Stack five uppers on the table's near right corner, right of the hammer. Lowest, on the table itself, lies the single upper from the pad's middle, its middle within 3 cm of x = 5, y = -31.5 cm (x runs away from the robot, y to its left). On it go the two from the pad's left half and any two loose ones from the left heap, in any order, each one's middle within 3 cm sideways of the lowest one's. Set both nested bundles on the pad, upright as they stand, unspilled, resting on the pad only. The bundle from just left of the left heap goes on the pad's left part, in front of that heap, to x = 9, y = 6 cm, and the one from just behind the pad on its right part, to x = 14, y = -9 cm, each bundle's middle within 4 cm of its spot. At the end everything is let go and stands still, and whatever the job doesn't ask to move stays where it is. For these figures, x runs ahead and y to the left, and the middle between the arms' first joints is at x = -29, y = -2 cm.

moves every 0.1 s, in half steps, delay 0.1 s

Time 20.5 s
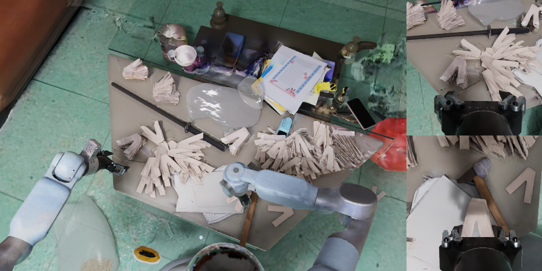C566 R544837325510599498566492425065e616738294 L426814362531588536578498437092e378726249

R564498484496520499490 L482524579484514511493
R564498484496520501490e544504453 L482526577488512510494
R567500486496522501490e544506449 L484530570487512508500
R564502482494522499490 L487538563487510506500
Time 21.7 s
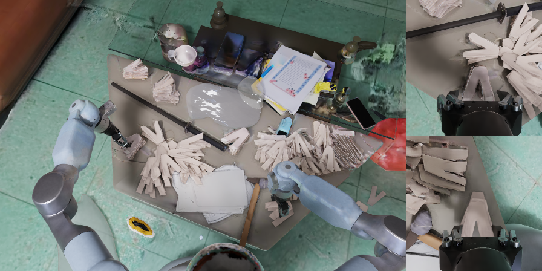C566 R581842317507598484528483406065e636737270 L423831390525596508563490423085e406729297

R514522497e497522484
R506520497
R502520502
R504522501
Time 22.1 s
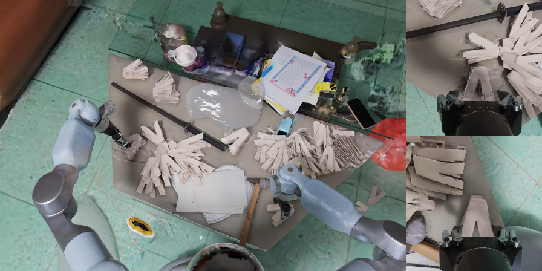C566 R584847316507598484528483406065e636740267 L423831390525597508563490423085e406729297

R504518501
R504516497e494520491
R502514500e492520491 Le499488504
R500514498 Le499488504
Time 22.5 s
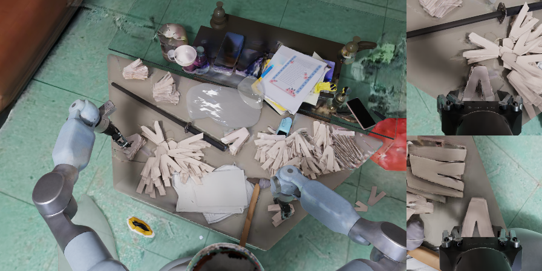C566 R585850316507598484528483406065e635742266 L424831390525596508563490423085e406729297

R502512502 L496500501
R502512502
R500508502500500500515
R500504502500500500515
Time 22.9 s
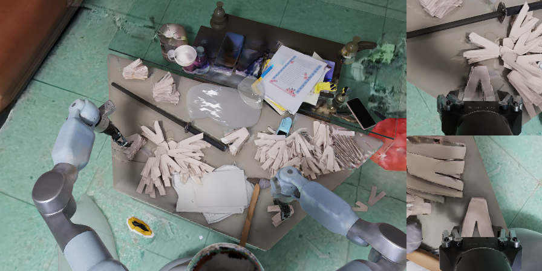C566 R585853316507598484528482406066e635744266 L423831390525597508563490423085e405728297

R500502502500500500512
hold
hold
hold
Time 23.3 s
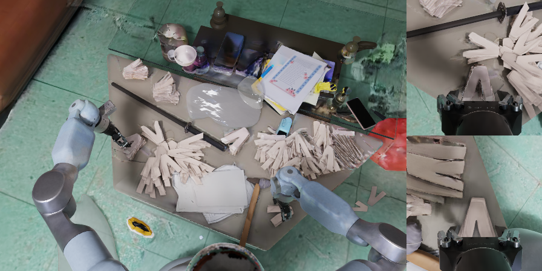C566 R585853316507598484528482406079e635744266 L423831390525597507563490423085e406728298

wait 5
R498474500 L522508508
R498450502 L544518518
R497436507 L543534514
R497436507 L524544508
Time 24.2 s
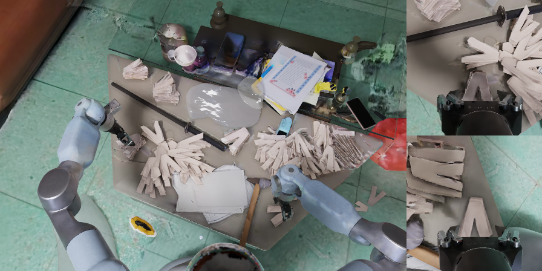C566 R585847316507598483528482406079e636742266 L429833393525596508562490422085e409729300

R497436507 L502544500
R497436507 L500538498
R497460505 L497528496
R498486502 L497522496
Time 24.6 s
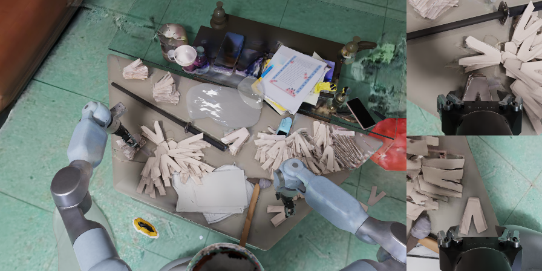C566 R585835317507598483528482406079e638737266 L431841393525597508562490422085e415733302

R500498498 L498512498500500500460
L500506500500500500460
L500502498500500500466
L500502498500500500484
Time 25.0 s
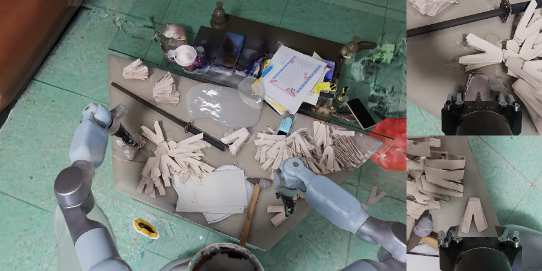C566 R585834317507598484528483406079e638737266 L430843393525597508563490423054e416734303

L500502498498500500488
L500502498498500500488
L500502498500500500488
L496478499
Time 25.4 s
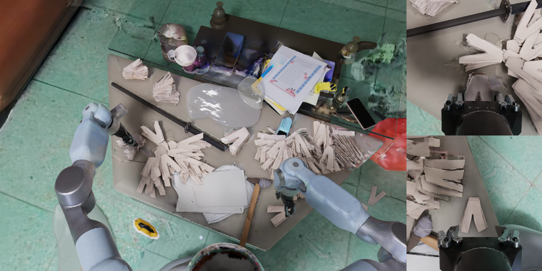C566 R585834317507598484528482406079e638737266 L430843393525597508563490423053e416734303

L492460499
L491452506
L497470507
L499476504
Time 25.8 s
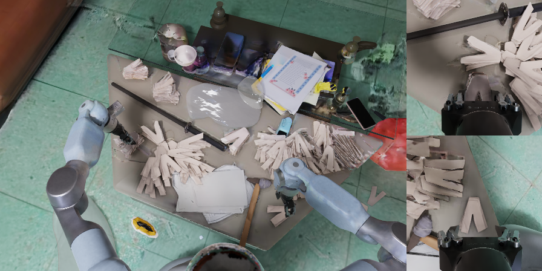C566 R585834317507598484528482406079e638737266 L429837393525597508563490423053e412731302

L496476503
L493472505
L494478503
L496482503
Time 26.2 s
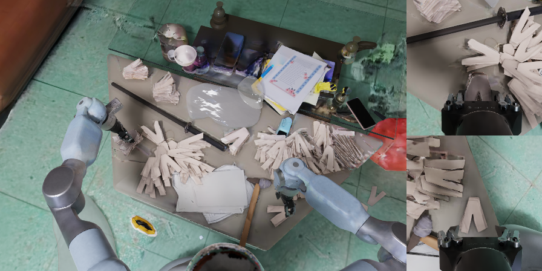C566 R585834317507598484528482406079e638737266 L428833394525597508563490423053e411729301

L496486503
L496486503
L496484501
L496484503
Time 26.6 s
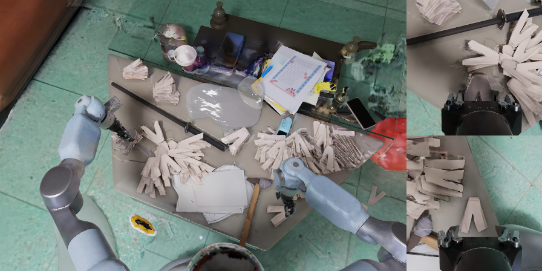C566 R585834317507598484528482406079e638737266 L428830394525597507563490423053e410728301

L498490502
L498494502
hold
hold
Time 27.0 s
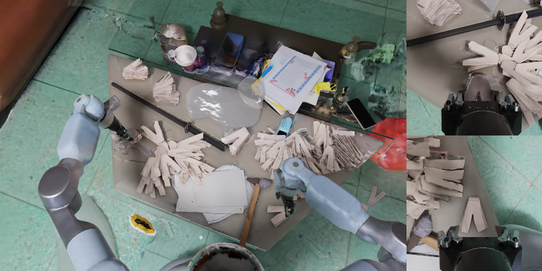C566 R585834317507598484528482406079e638737266 L428829394525597508562490423053e409727301

hold
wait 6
R486492525504496497500 L521488482500504500490
R471486550506492497500 L541476466500506500490
R459484564508490499505 L559474457500510498490
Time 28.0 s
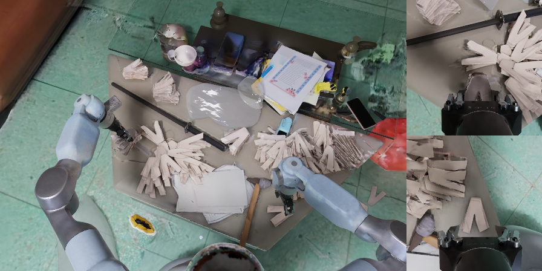C566 R583833320508599485529483406079e637737268 L429827392524597507562490422053e406726299

R467486563508492497505 L567480455500512498490
R467486563508490497506 L567490453502510498490
R465486563508490497500 L564498452502510498490
R467488563508490497500 L564502448500510498490
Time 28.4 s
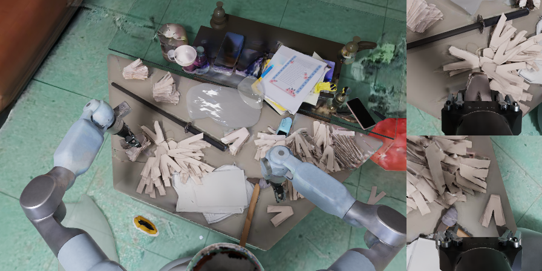C566 R575830332510599491535488407084e631737279 L440824383525597506558490419053e400724293

R467490563508490497500 L564500450500510498490
R467492565508492497505 L556500449500510502490
R465492563506492497500 L554500449498510502490e496444509
R467494565506490497505 L555502447498510502490
